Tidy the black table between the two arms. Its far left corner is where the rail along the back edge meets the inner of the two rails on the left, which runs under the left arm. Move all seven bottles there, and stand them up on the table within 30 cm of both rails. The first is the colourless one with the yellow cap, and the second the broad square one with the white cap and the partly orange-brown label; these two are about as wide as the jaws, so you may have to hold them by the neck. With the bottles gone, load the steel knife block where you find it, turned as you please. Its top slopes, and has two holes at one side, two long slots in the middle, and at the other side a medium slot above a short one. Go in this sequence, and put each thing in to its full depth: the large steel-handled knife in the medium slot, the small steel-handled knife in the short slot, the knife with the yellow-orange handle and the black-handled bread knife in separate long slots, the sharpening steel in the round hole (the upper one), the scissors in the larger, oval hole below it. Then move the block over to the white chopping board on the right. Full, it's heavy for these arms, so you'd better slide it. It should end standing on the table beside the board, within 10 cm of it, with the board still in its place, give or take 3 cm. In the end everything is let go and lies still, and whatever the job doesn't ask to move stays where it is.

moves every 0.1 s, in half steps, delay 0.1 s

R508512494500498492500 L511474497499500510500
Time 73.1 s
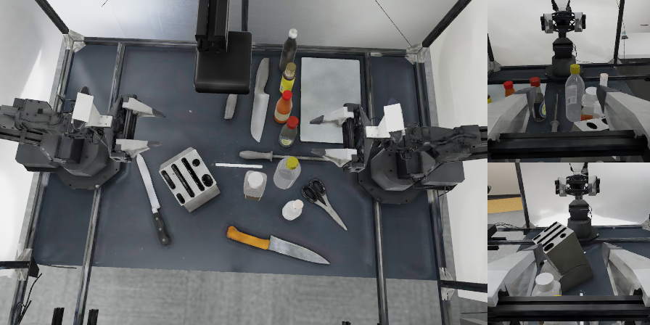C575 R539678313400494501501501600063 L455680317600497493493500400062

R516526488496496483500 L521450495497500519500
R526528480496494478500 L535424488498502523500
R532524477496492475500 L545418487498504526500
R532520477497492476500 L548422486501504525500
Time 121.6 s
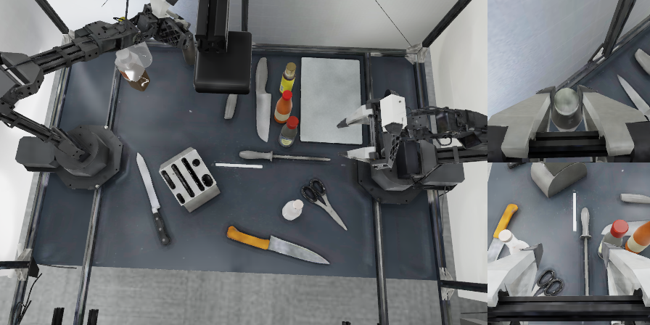C575 R556687314418558503504500600063 L459710411551562560575501434023

L500502497504500496490
L503504497504500496490
L503504497503500494490
L503510497
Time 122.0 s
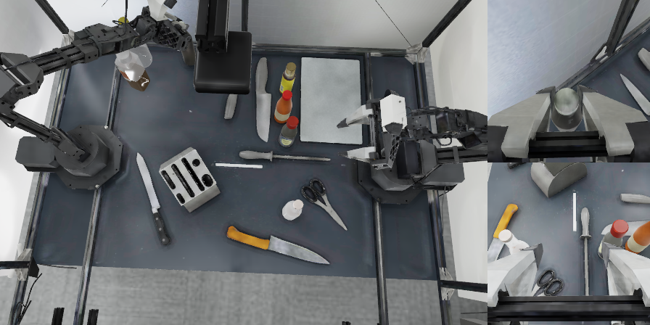C575 R556687314418558503504500600063 L457712411552560561576501435023

L504514498
L504514498
L504510498
L504504498
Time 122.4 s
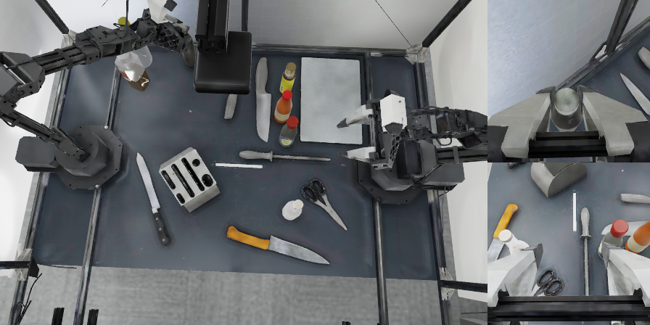C575 R556687314418558503504500600063 L458714411552560561575501434023

L504502498
L504498498
L504500498
L504500498
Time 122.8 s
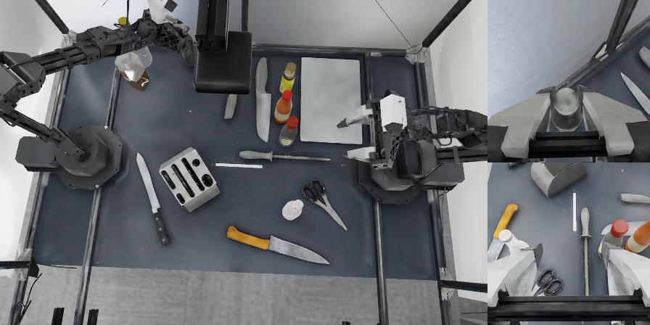C575 R556687314418558503504500600063 L458715411552560561575501434023

L503500497
hold
hold
hold
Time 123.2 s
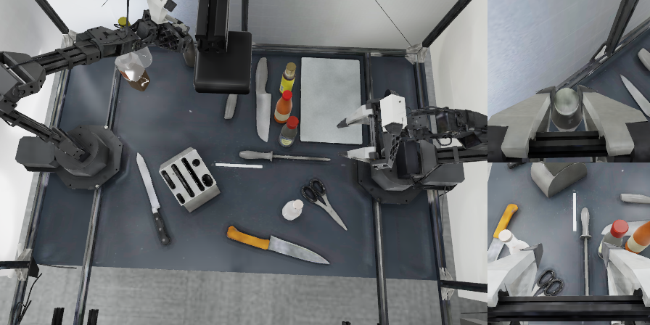C575 R556687314418558503504500600063 L458715411553559561576500435023

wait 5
L500500500500500500540
L500500500500500500540
L500500500500500500532
L500500500500500500513
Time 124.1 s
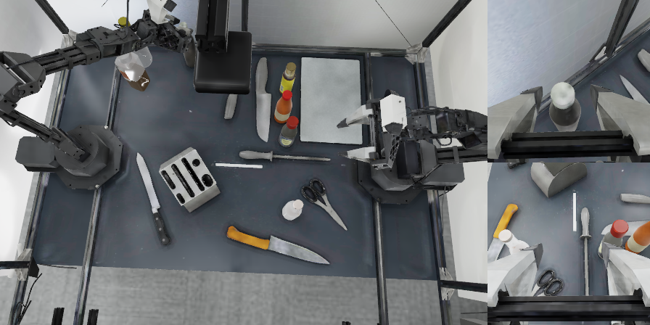C575 R556687314418558503504500600063 L458715411553559561576500435054

hold
hold
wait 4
L488482484
L476464470
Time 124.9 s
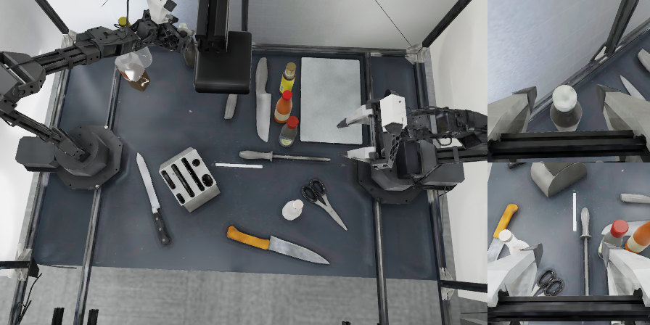C575 R556687314418558503504500600063 L458715411553559561576500435061

L471446455
L471442446501504501500
L496464434500512503500
L521484427500518503500
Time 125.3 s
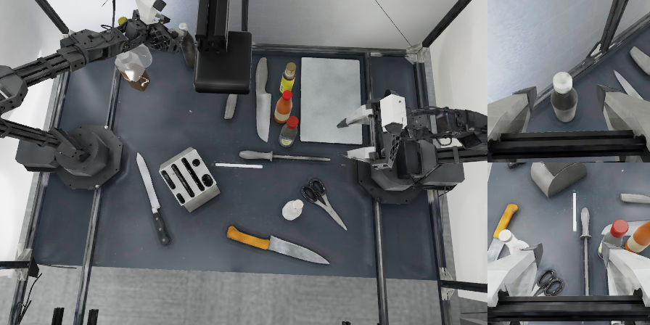C575 R556687314418558503504500600063 L453706403553559561575500434061

L536496425499520504500
L540500423499522504500
L540502426500522503500
L540506426499522504500
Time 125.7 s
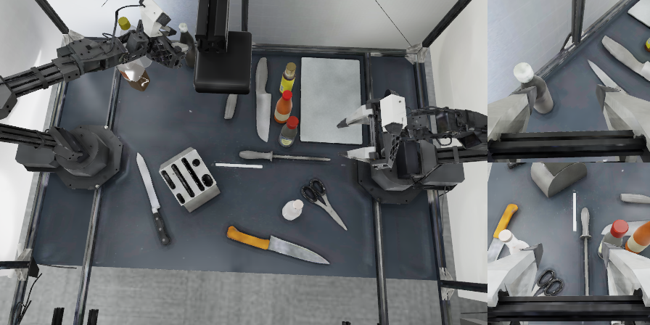C575 R556687314418558503504500600063 L459705390559560554567501426061

L531504445500516503500
L531504445500516503500
L534506439499518504500
L542504427499522504500
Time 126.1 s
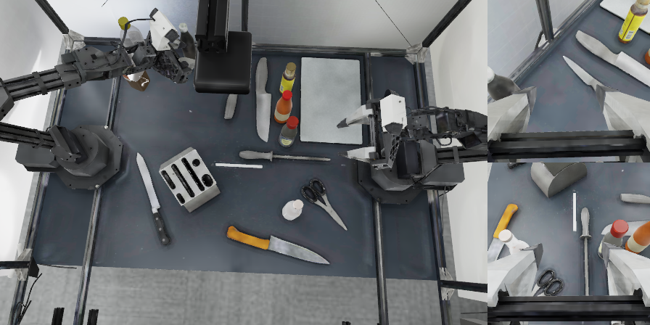C575 R556687314418558503504500600063 L466705380564561547559501419061

L533502443500516503500
L534500445500516503500
L537502442500518503500
L545502430499522504500
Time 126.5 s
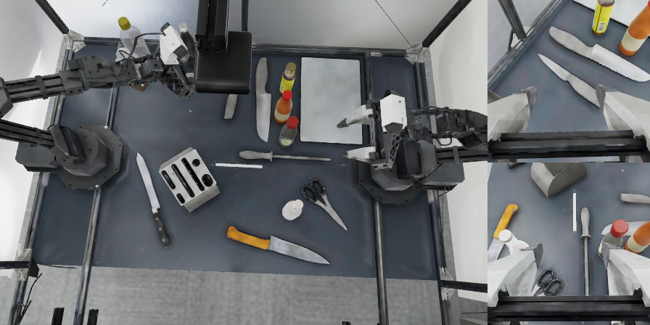C575 R556687314418558503504500600063 L472706369567562539550501413061

L539500446500518503500
L540498447499518501500
L544500446500518503500
L551502433499522504500
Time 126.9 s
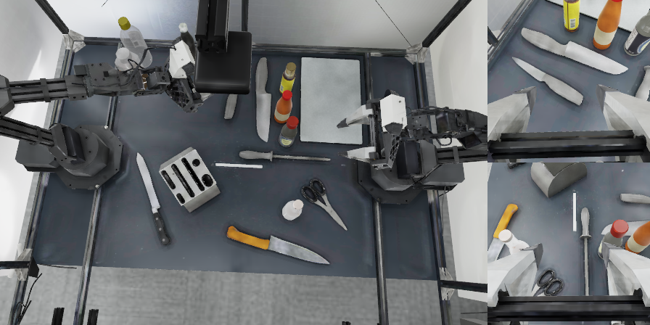C575 R556687314418558503504500600063 L478707358570564531540501408061

L541500446500518503500
L540500447499518504500
L544500443499520504500
L551502430499522504500
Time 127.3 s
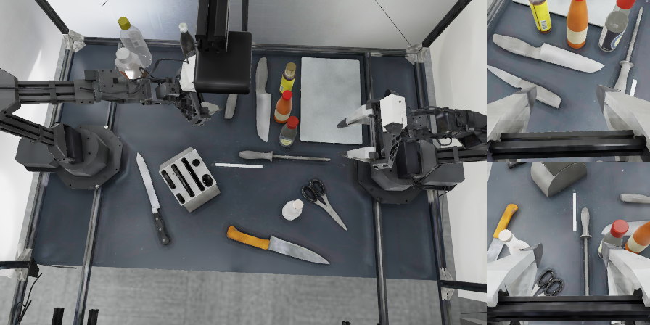C575 R556687314418558503504500600063 L484707348572566522529501404061

L540500444499518501500
L540498444499518501500
L546498444497520503500
L551498430499522504500
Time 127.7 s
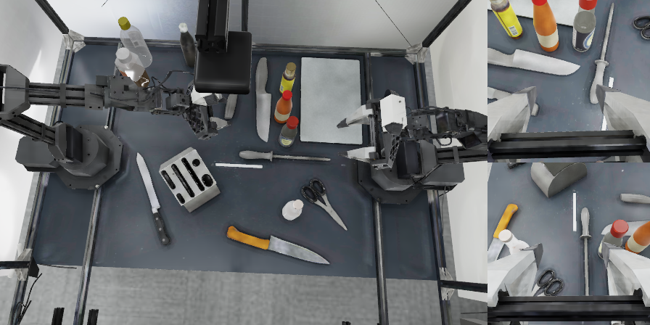C575 R556687314418558503504500600063 L490708339573567514519500402061

L540498444499518501500
L541498443499516501500
L544498440499518501500
L549498428500520503500
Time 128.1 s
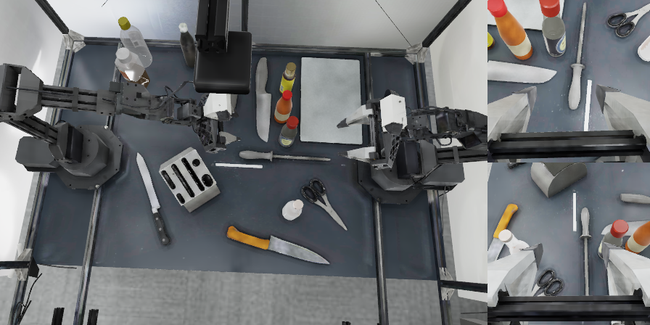C575 R556687314418558503504500600063 L498708327572569504507499400061

L538498443500516503500
L538496443501514501500
L542496439500516500500
L548496427500518500500
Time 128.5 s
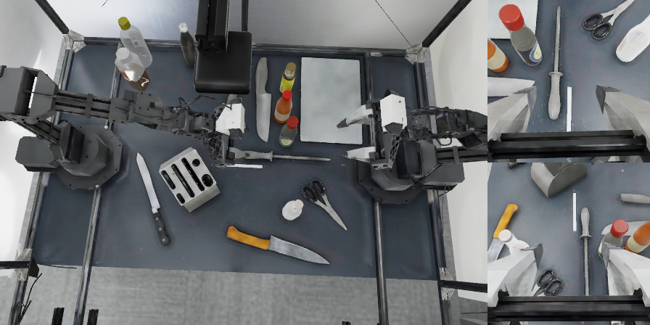C575 R556687314418558503504500600063 L504709317571570497497499400061

L537494442500514500500
L537494442501512501500
L542494439503514500500
L548494427503516500500
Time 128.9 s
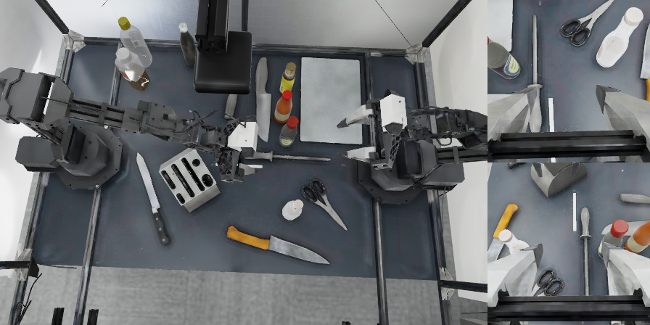C575 R556687314418558503504500600063 L510710306569572492489499401061

L537494442501512499500
L534494442501512499500
L538492443501510499500
L540492442501512499500
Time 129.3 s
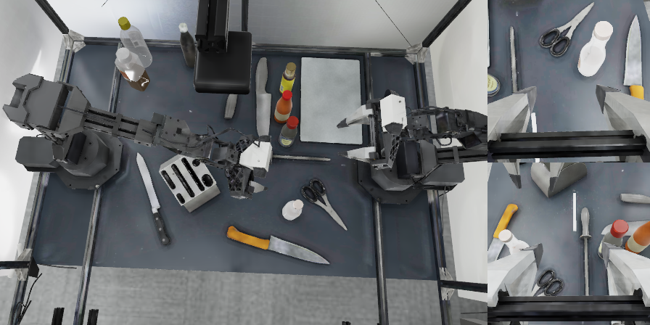C575 R556687314418558503504500600063 L516710296568572487482499402061

L534490445501510499500
L524490465501508499500
L523494475
L523496483
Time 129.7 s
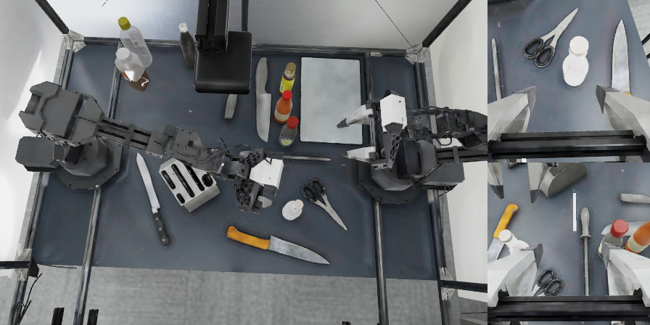C575 R556687314418558503504500600063 L521711288567573484477500403061

L523500483
L520498483500504497500
L518494486
L515494487
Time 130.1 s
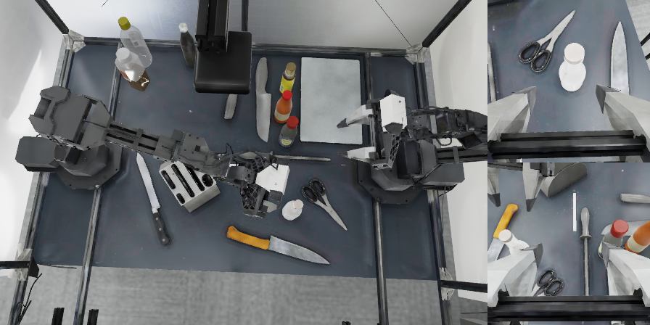C575 R556687314418558503504500600063 L524713285566573484476500403061

L515492487
L515492487
L512490490
L508488494
